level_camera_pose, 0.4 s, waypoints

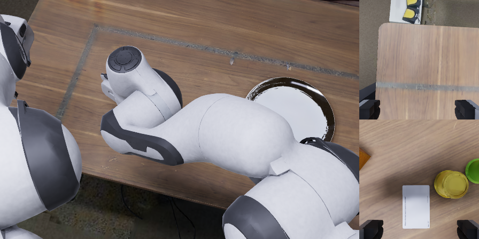R -108 955 424, 0 100 1, 80 0 -60, 78. L -386 839 471, -1 100 2, 21 -2 98, 77. Camera 1042, 0 92 40, 100 0 0
R473739356500600501580500440078 L403710368499600502521498598077

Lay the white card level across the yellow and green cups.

R470742356500600500580500440078 L403710366500600500523500597078
